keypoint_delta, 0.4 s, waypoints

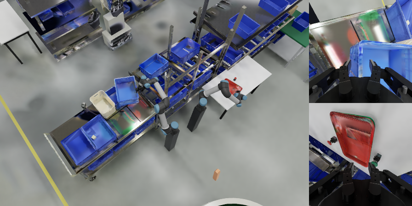R 1380 3252 1846, -18 70 69, -54 52 -67, 39. L -208 2947 1676, -29 89 -35, -90 -38 -20, 47. Camera 3835, 1 89 45, 100 -1 0

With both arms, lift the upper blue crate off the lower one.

R500500500502498502498503496 L490540482496498499504501501
